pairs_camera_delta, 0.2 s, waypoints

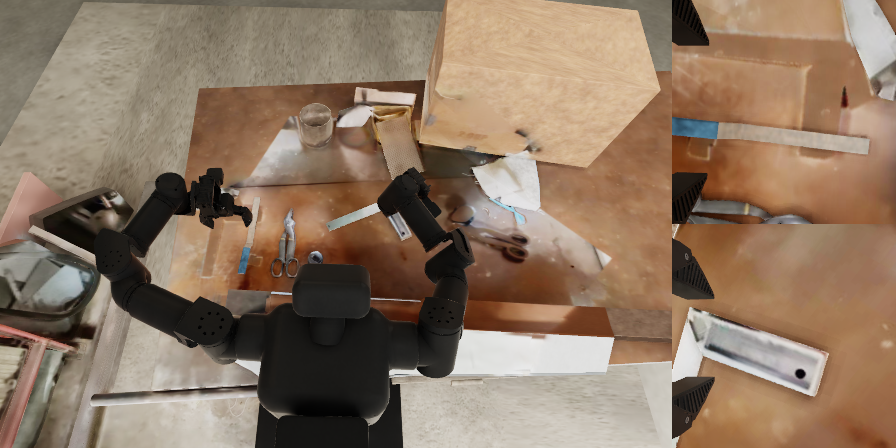R 224 -63 1466, -10 23 97, -76 61 -22, 74. L -360 10 1329, 0 47 88, 100 -4 2, 108. Camera 1324, 0 -47 -88

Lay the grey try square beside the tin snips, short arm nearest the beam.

R: position x=+0 y=+1 z=+4 rotation rx=-1.6 ry=+2.8 rz=+11.6 grip=+1 | L: position x=+0 y=+0 z=+0 rotation rx=+0.0 ry=-0.1 rz=+0.0 grip=-1
